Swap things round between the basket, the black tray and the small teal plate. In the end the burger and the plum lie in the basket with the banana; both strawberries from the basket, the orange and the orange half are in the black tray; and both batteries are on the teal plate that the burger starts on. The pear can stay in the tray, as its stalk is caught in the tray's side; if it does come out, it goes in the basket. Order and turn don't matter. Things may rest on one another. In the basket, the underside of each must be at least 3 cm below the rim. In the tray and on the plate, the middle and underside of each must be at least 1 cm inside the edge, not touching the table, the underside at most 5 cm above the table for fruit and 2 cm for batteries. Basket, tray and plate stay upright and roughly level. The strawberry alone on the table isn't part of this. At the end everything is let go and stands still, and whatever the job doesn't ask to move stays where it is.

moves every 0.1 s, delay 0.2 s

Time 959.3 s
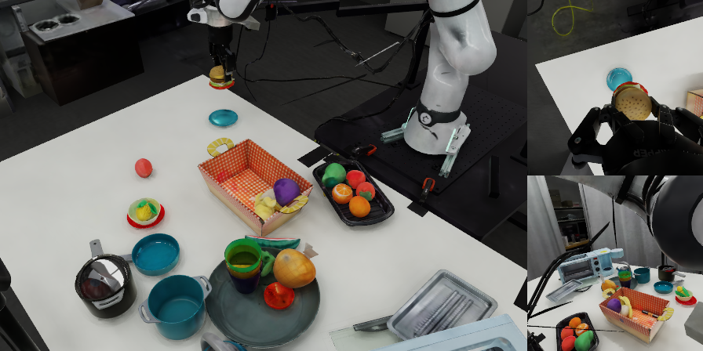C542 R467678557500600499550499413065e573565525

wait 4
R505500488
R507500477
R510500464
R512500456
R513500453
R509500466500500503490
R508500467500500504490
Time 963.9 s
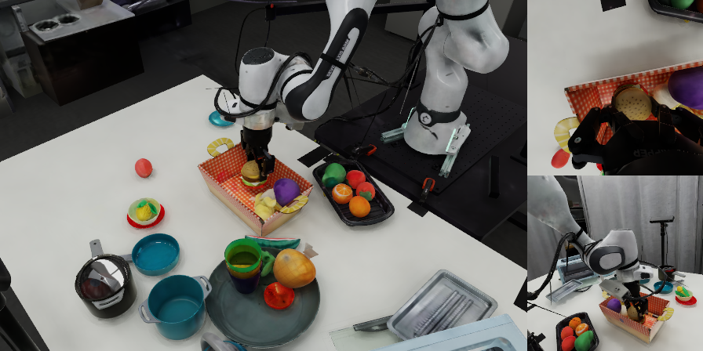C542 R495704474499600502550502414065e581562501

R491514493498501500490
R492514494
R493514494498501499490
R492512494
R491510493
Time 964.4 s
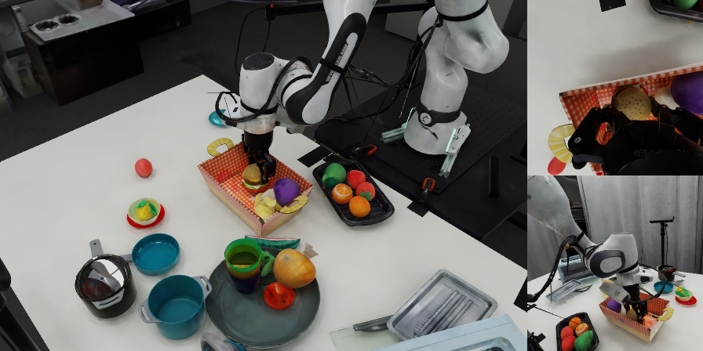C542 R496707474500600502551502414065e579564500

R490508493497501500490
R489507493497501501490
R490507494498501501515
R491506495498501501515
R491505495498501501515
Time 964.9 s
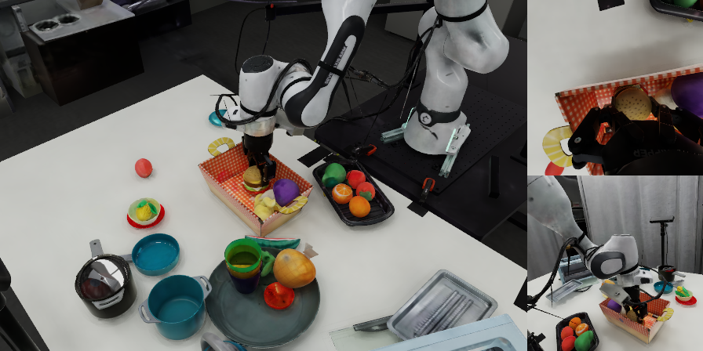C542 R497709474501600502550501414065e578564500

R491505495498501501509
R491505496
R492505496
R492505496
R492505496
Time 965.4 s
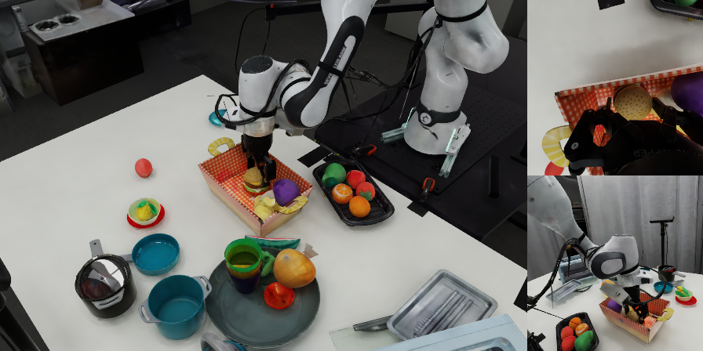C542 R496709474501600502550501413080e578565500

R492505496
R492505496
R492505496
R494504498
R496503499
R498501499
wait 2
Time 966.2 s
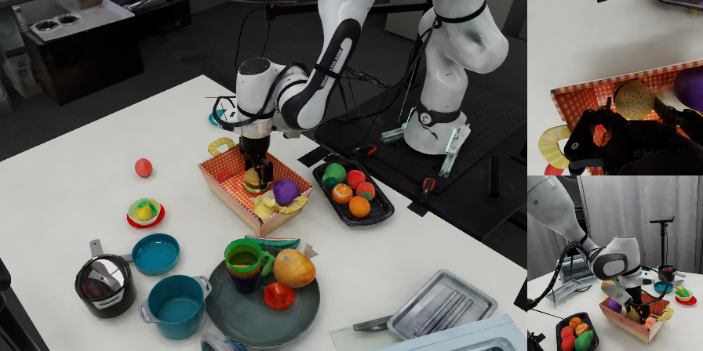C542 R494710473500600501549501413080e577566500

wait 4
R503485501500499499500
R506470502500499498500
R506460503500501498500
R507452504499502497500
R506456505496510498500
R506463505493517499500
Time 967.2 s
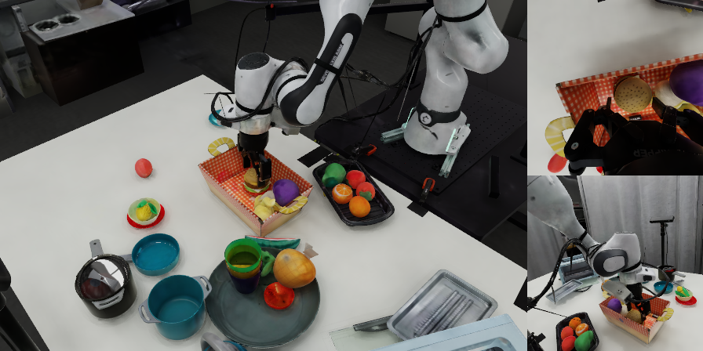C542 R493705472500600500549500413080e578564501

R506471506491522499500
R509477506491524499500
R509479505490525499500
R508479504490525500500
R506481503490525501500
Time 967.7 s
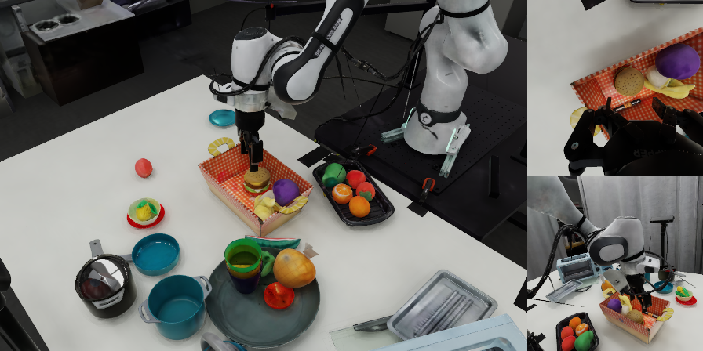C542 R490694473498599489529490405080e583560505

R505483504490526502500
R505487504490526502460
R504489504490526501460
R503492505490526501460
R502494505489526501460
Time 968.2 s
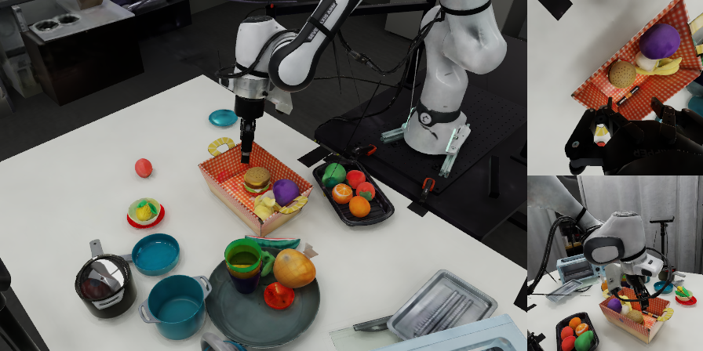C542 R487689473490597477499477403071e586557508

R501498505489526502460
R500500505490526502470
R499504505490525501480
R497507505490525501490
R495511505490525501500
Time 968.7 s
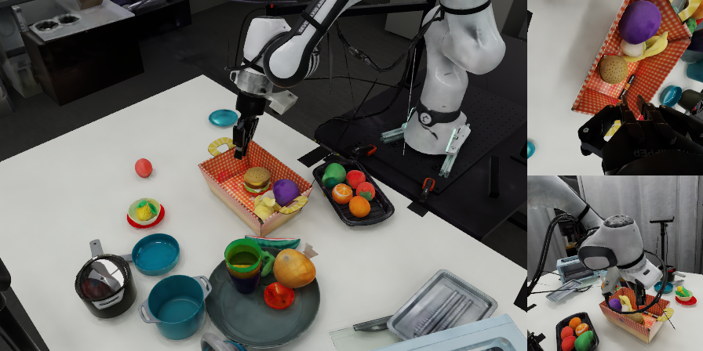C542 R484689474479592468469462413021e586557509

R494514505491524502500
R493516504491523502500
R491516502491523502500
R485521499493516502500
R479526497496510501500
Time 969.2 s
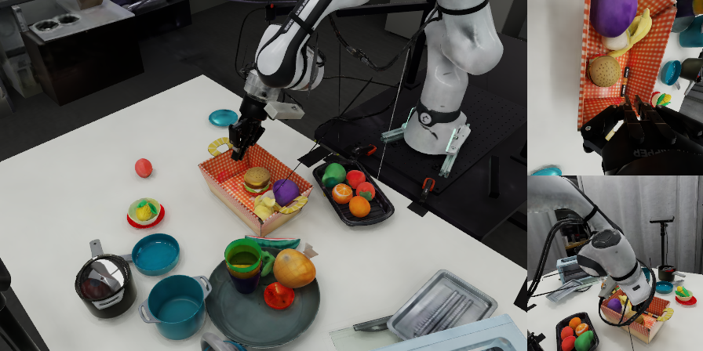C542 R482692475465587464444450434016e583559509

R481523497499504501500
R481524496
R484523494
R485521493
R487519494
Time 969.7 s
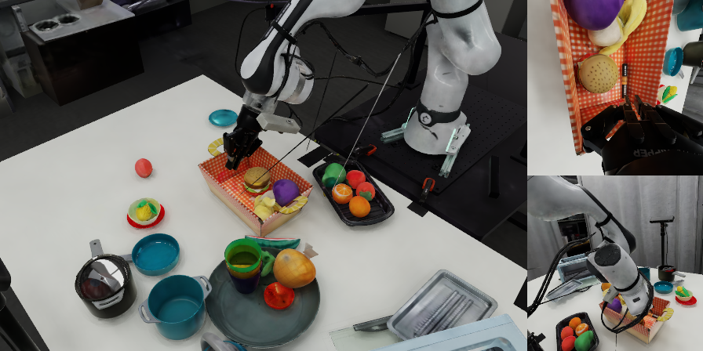C542 R477700474461584463437446444016e575565509

R489513496
R491511498
R492509498
R493509498
R493509498
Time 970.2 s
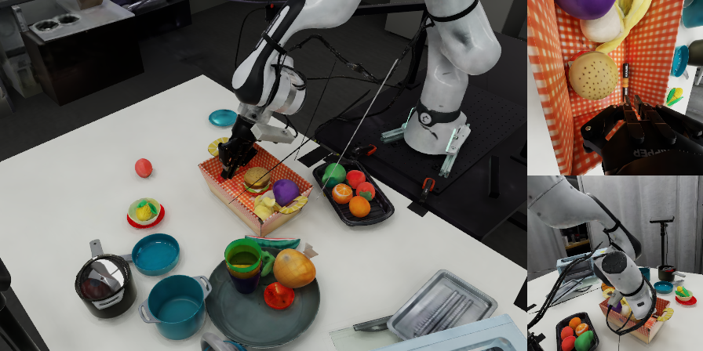C542 R474706471461584463437446445016e570570508

R493509498
R493509498
R494507499
R496505499
R497503500
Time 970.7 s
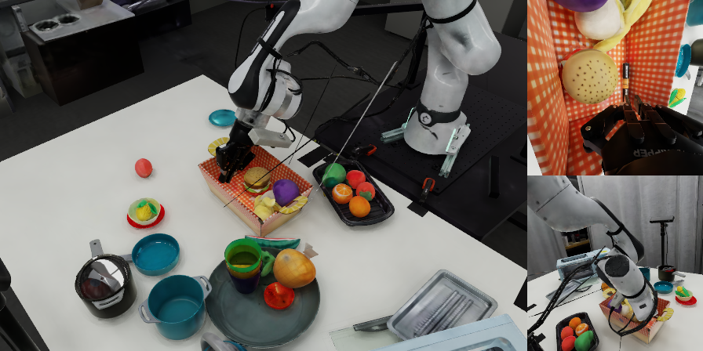C542 R473708470461584462437446445016e568572507

R498501500
R498500501
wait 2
R497505501
R496509500
R496512499
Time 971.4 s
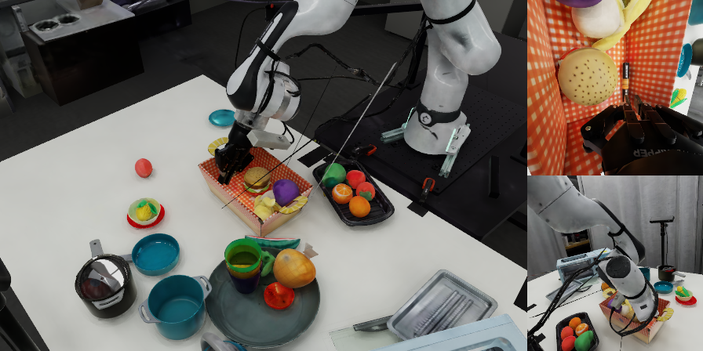C542 R472709470461584463437446445016e566573507

R496514499
R496513500
R497512500
R497510500
R497510500
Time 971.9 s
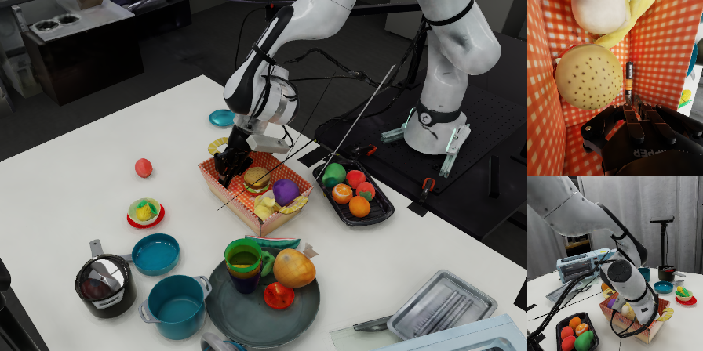C542 R471713470461584463437446444016e565575507

R497507500
R498504500
R498503501
R499503501
R499503501502500501484
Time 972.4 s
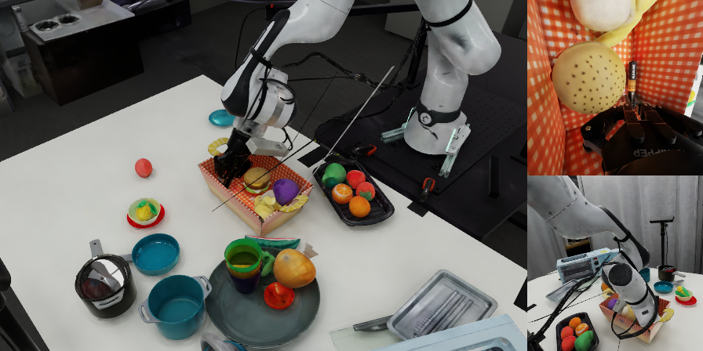C542 R471715470461584463437446444016e563577507

R499503501502500501484
R500504501502500500487
R500504501502500500488
R500504501502500500488
R500504501
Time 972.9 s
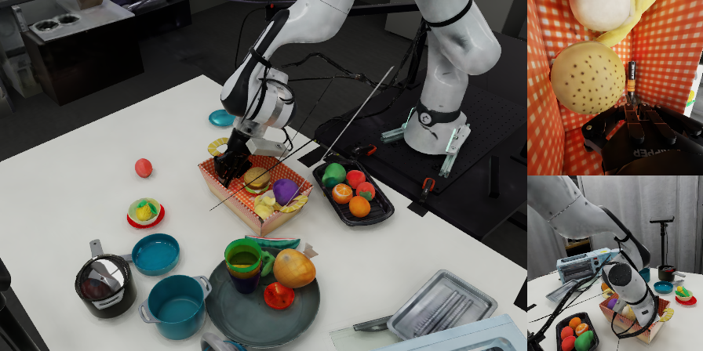C542 R471715469460584463437446445012e563577506

R500504501
R500504501
R500504501
R501497502
R502490503
R506478507
R511465510
R517453514
R524444517
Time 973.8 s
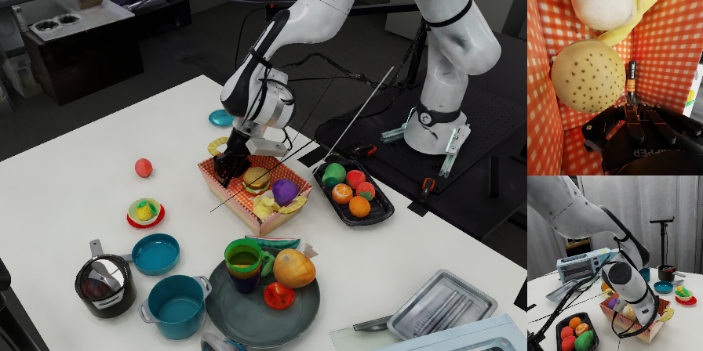C542 R470714470460584464437446443012e564576507

R533437523
R541433526
R542440523498499498490
R542448519497499497490
R536465513496499496490
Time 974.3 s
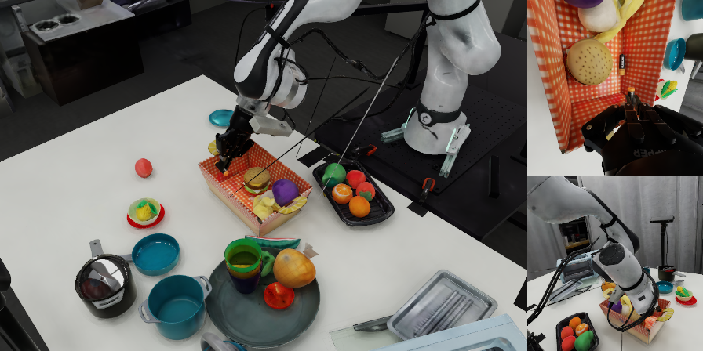C542 R472698476457584467438446443012e574566509

R530479507496499496490
R525489504496499496490
R520494502497499496490
R517495501497499496490
R515494501497499497490
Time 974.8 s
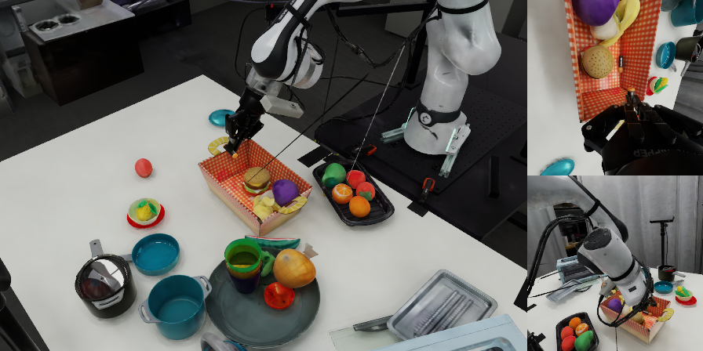C542 R478688480457584467438446443012e584558511

R514493501497499497490
R514493501497499497490
R514493501497499497490
R514493501497499497490
R514493501497500497490
R514493501496500497490
R513493501497499498490
R511493500497499498490
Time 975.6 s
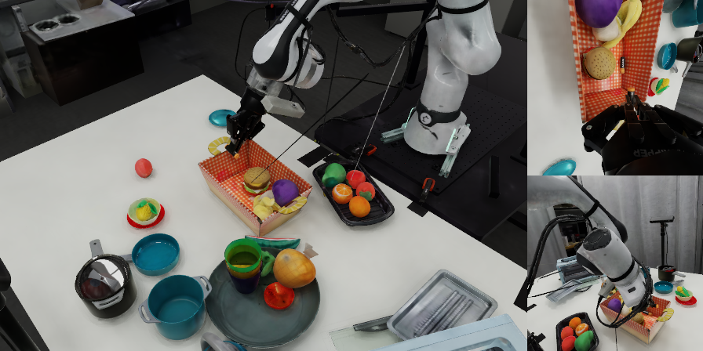C542 R479689480458584467438447443012e584558511

R510494500497499498490
R510494500497499498490
R509494500498500498490
R509494500
R509494500
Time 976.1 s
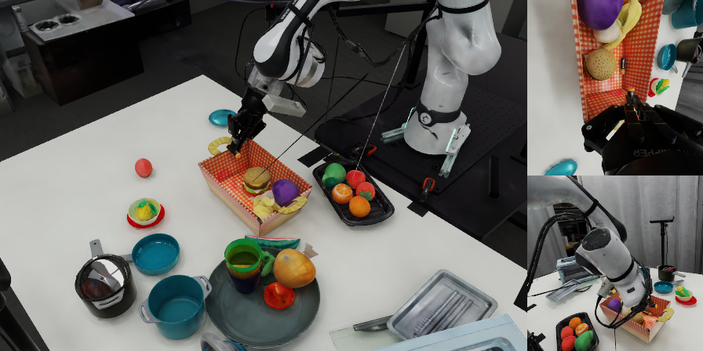C542 R480688480459584466438446443012e585557511

R509494500
R509494500
R509494500
R509494500
R509494500
R509494500
R507496500
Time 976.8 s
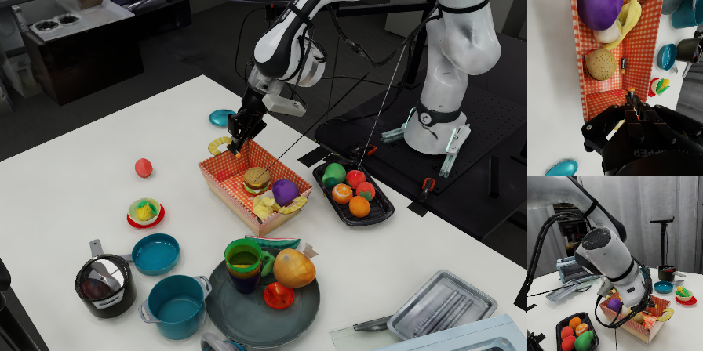C542 R480688480459585466437447443012e585557511

R504497500
R502499499
hold
hold
hold
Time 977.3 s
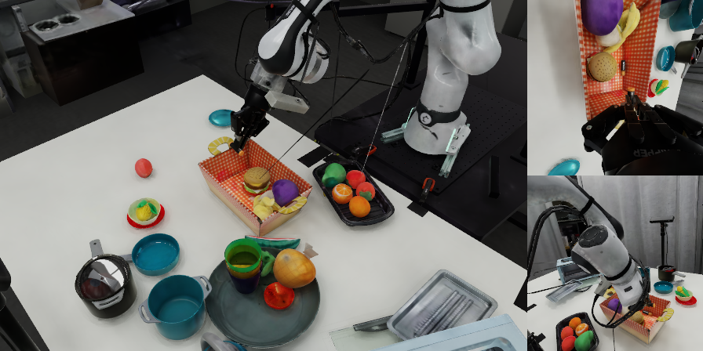C542 R482687480460585465437447444012e587556512

hold
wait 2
R500495513502500498490
R500488526503500496490
R499484538505500494490
R499482544505500494490
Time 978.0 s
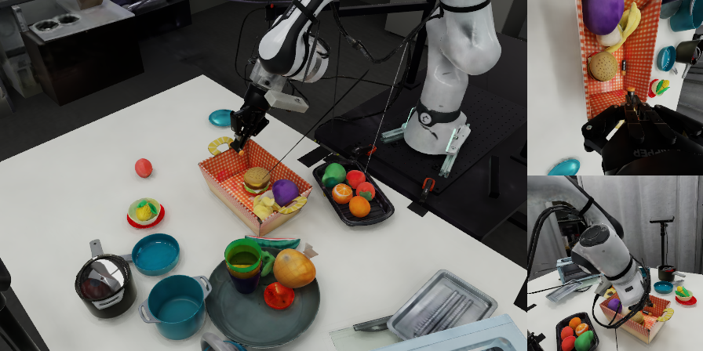C542 R482686482461585465436448443012e588555512

R500482545506500494490
R501487529504500496490
R498491528504500495490
R495494530504500495490
R490495537505500494490
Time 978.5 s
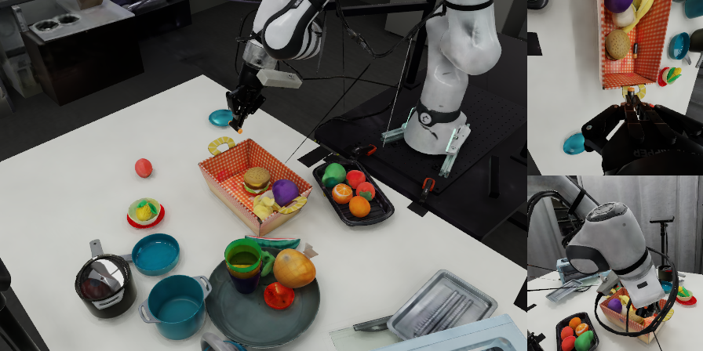C542 R481681498468590472433457439012e592553516

R488495527504500496490
R484495529504500496490
R481497531504500495490
R478499538505500494490
R478501529504500496490
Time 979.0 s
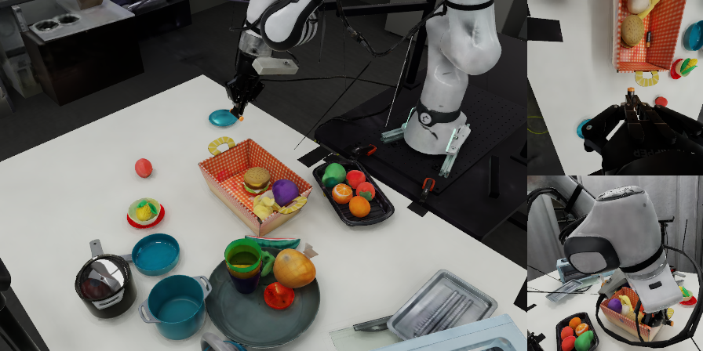C542 R481680511474594478430466437012e592553519

R475504532504500496490
R474506534505499495490
R473506541506499493490
R475505531504499495490
R473505533504499495490
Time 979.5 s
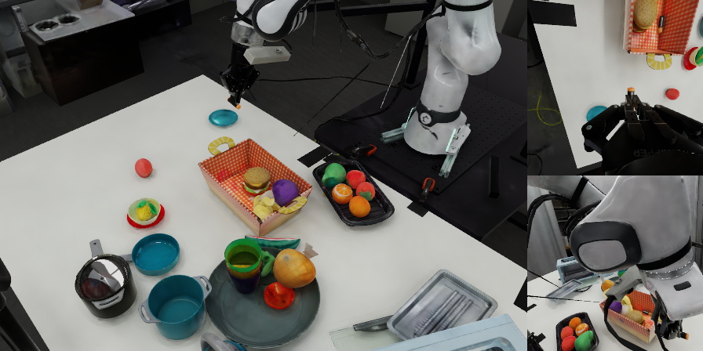C542 R478678524481597484428475436012e590554520

R473505535505499495490
R472505541506499494490
R474505531504499495490
R473506533504499495490
R472507535505499494490
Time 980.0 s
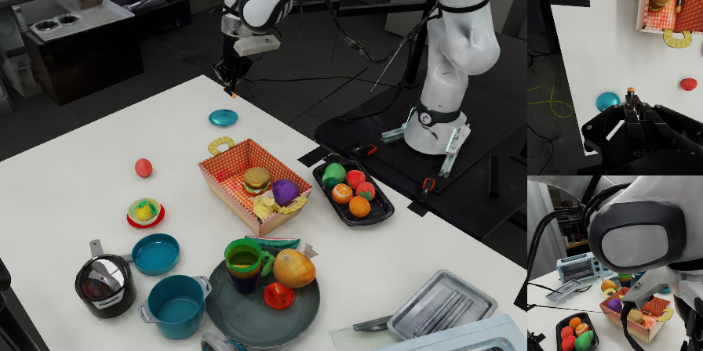C542 R474678538488599490426484434012e584557522

R471507542506499493490
R474507532505499495490
R473518530505499496490
R474528528504498496490
R475532525504498496490
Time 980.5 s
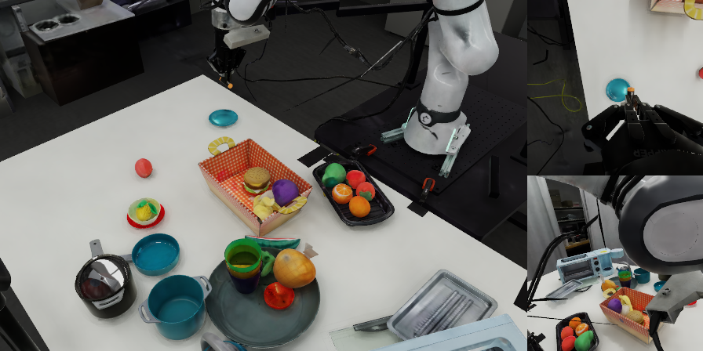C542 R470678552494600496425493434012e577562524

R477541519503498497490
R479548512502498498490
R481545506
R480548502500497501490
R478548500499497502490
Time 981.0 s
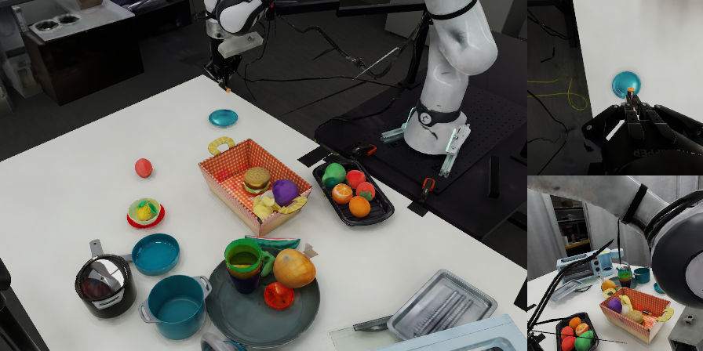C542 R468689560500600501424500435012e569569525

R478546499499497503490
R478543498498497504490
R478538497498497504490
R479531496497497504490
R480526496497497504490
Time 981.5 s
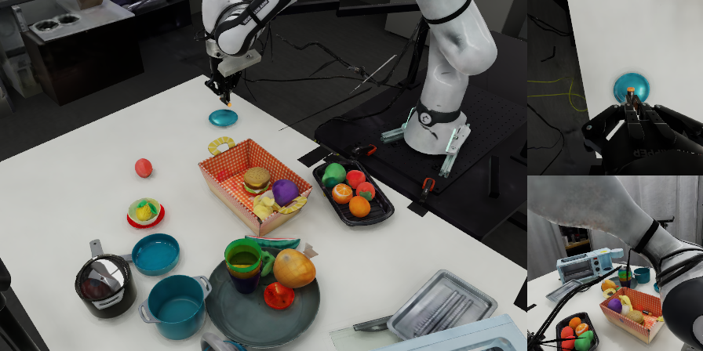C542 R468703561502600503424504435012e562576525

R480523496497497504490
R480521496497497504490
R481520496497497504490
R481517496497497505490
R483517495497497504490
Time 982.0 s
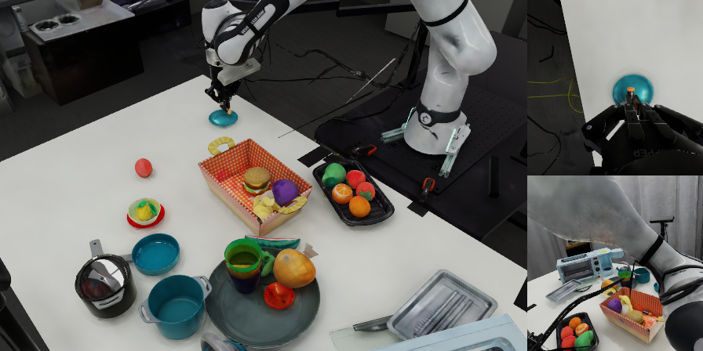C542 R467710561503600503424504435012e560579525

R484517495497497503490
R486517495496497503490
R485516495497497503490
R484514495497497503490
R483512495497497504490
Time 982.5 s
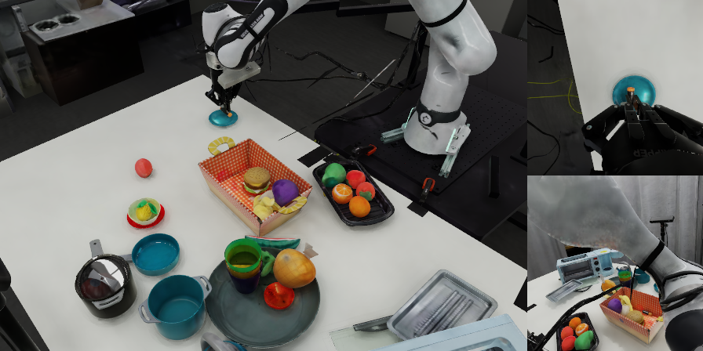C542 R468712561503600503424504435012e559581525

R482510495497497504490
R482510495497497504490
R483510495497497504490
R483510495497497504490
R483511495497497504490
R483511495497497504514
R483511495497497504512
R483510495497497504512
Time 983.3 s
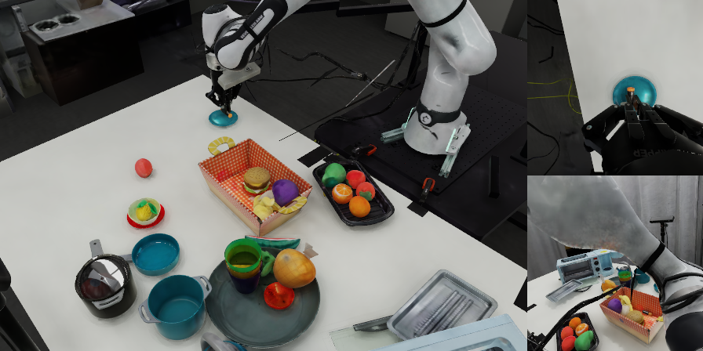C542 R468713561504600503424505435012e558581525

R483510495497497504500
R486510497497497503500
R488509498498497503500
R488508498498497503500
R489507497498498502500
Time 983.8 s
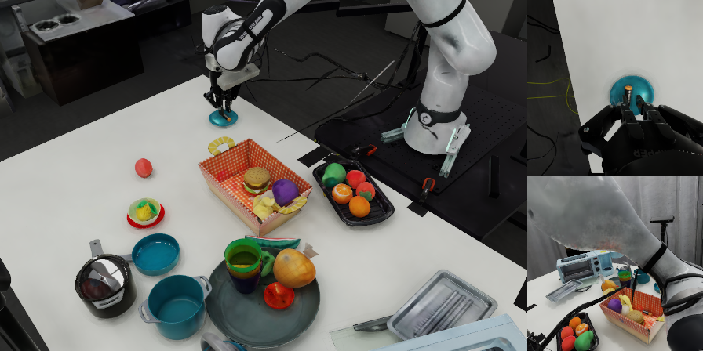C542 R466714560502600502424503435024e558582525

R489506497498498502500
R489506497498498502500
R490507497498498502500
R490507497498498502500
R491507497498498502500
R491507497498498502500
R490507497498498502500
R490507497498498502500
R490507497498498502500
R490507497498498502500
R490506497498498502500
R492506498498498502500
R494505499
R495503500
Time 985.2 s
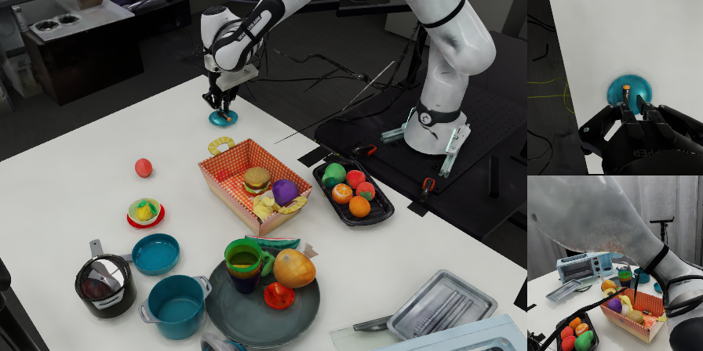C542 R465714560501600501425502434024e557583526

R496502499
R496501499
R496501499
R497501499
R497501499
R497502499
R497502499
R497502499
R497502499
R497501499
R497501500
R498501500
hold
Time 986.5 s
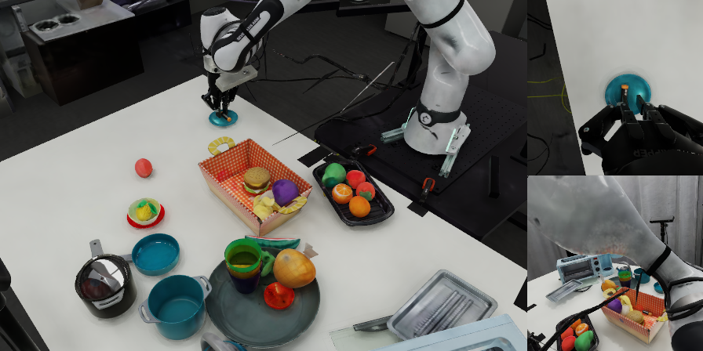C542 R464715560501600500426500433024e557584526

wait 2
R503489494500497500500
R507478487500494499500
R510469472500487500500
R515461459500481501500
R521457449501477501500
R527456444501474501500
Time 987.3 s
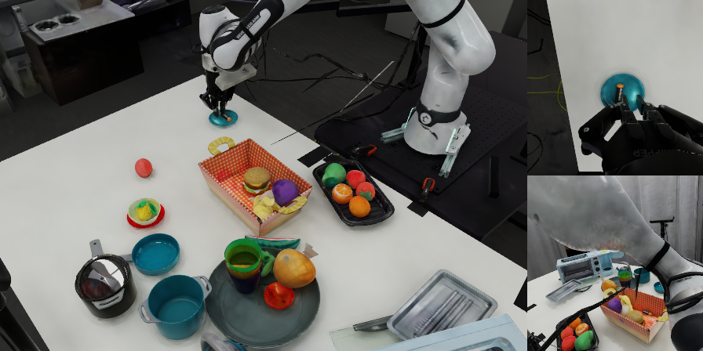C542 R462712556499600499431498428024e558582526

R529457445502473502500
R530459447502473503500
R531461449502473503500
R531462450502473503500
R530467452502474503500
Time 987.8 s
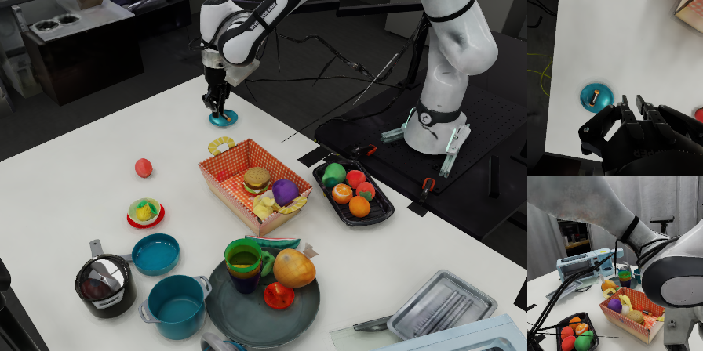C542 R464699536495600497458496410024e567571521

R529471454503476503500
R527478465503481502500
R526484465503481502540
R525487464502480503540
R524490469502482502536
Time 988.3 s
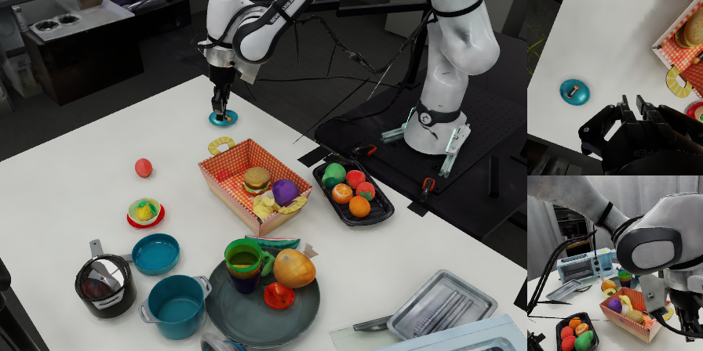C542 R468689517492600496486494401026e575563518

R524492465503482502527
R524494463503481503517
R522495466503482503508
R523497463502481503500
R523498462503480503500
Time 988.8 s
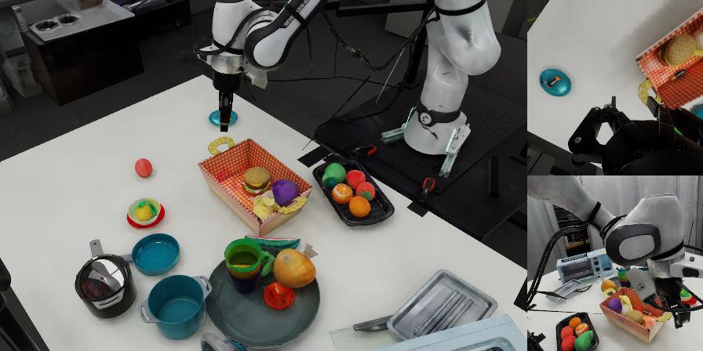C542 R472687503490599493509494401064e579560515

R522498467503483503500
R522498465503482503500
R522498463503481503500
R521497467503482503500
R521498465502481503500
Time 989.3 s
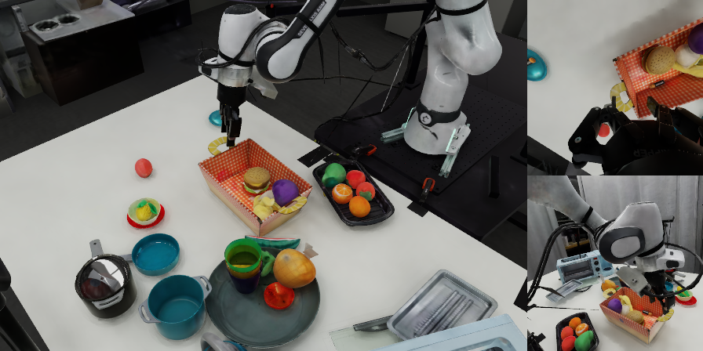C542 R475687487488599491531495405064e581560512

R521499463502480503500
R520499469503482503500
R518507469503482503500
R516515469503481504500
R512529475503486503500
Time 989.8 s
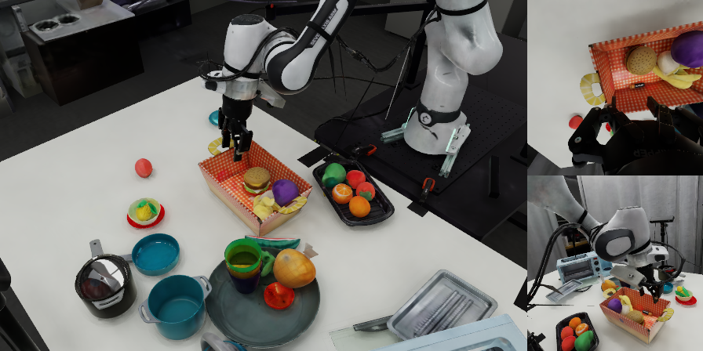C542 R479687472487598488552496415064e581560510

R508540481503491502500
R504543488503495501500
R501541493502497500500
R499534495502498500500
R497526496
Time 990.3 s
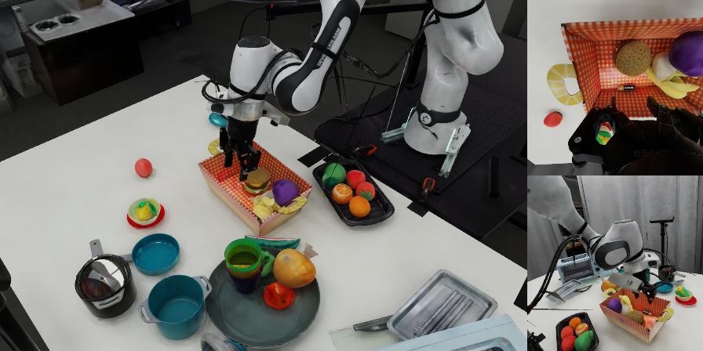C542 R481697463486598486562498422064e577564507

R497521496502498501500
R498513497502498501500
R499511497502498501500
R499510498502498501500
R500510498502498501500
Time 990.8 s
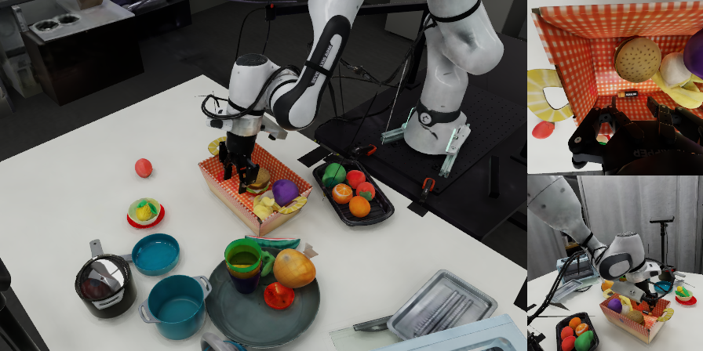C542 R480706462486598486562498422064e572569505

R500511497503498501500
R500512497503498501500
R500512497503498501500
R500509499503498501500
R501506500503499501500
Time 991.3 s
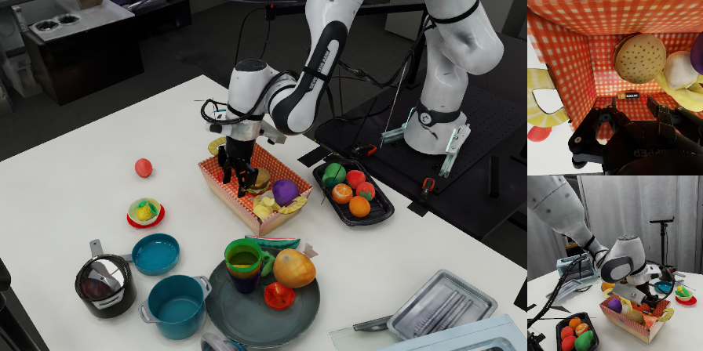C542 R480709462486598486563498422064e570571505

R501503501
R501502501
R501501501
R502501501
R502502502
R502502502
R502502502
R502502502
R502502502
R502502501
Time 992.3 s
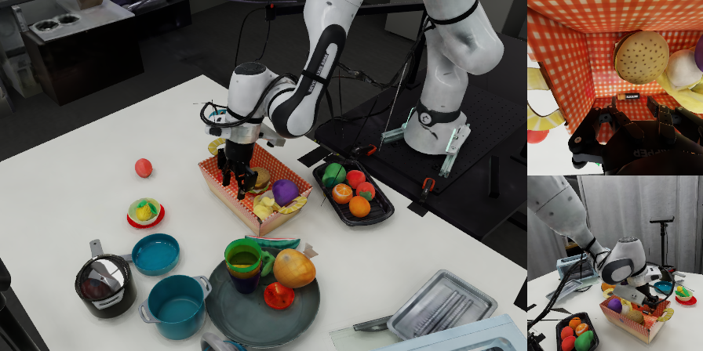C542 R479711461486598486563498423064e569572504

R502501500
R502500500
hold
hold
R501500502
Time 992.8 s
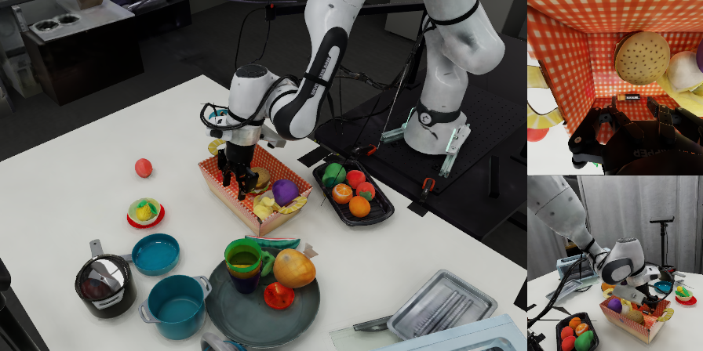C542 R480711461485598488564500423064e569572503

R501500502
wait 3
R501504500
R500509501
R499513500
R498515499
R497514499
R496512498
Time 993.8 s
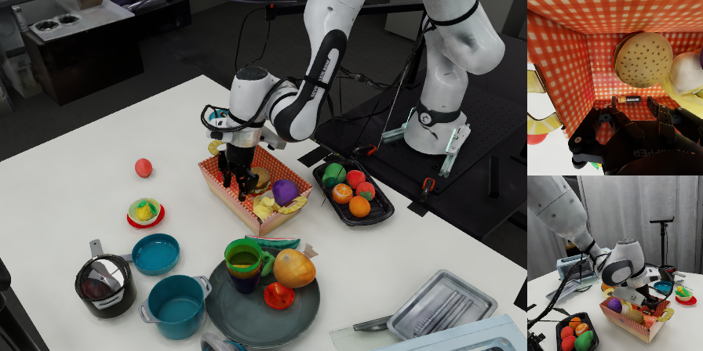C542 R480713462485598488564500423064e568573502

R495510498
R494509497
R494506497
R494504497
R494502497
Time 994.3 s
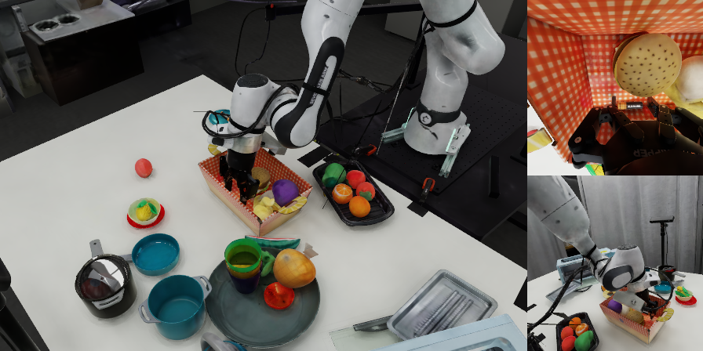C542 R480718462485598488564500423064e566575502

R495500498
R495500498499500500460
R496500498499500500460
R496500498499500500460
R499502499500499499460
